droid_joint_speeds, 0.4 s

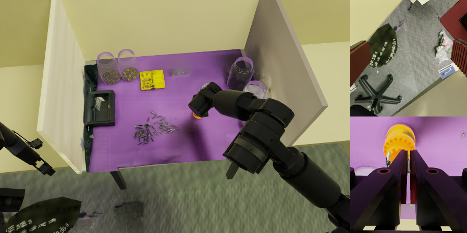R joints -129 -107 101 -87 8 -23 36, 617 -141 93, 38 3 -92, -8 100 0, 3. L joints 43 63 -94 -113 -65 142 -17, 379 452 187, 2 -4 -100, -69 -72 2, 86. Camera -13 23 1155, 49 -5 -87, -10 -100 0

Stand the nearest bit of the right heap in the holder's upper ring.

[-0.03, -0.01, 0.00, 0.01, 0.00, 0.03, 0.01, 1.00, 0.00, 0.00, 0.00, 0.00, 0.00, 0.00, 0.00, 0.00]
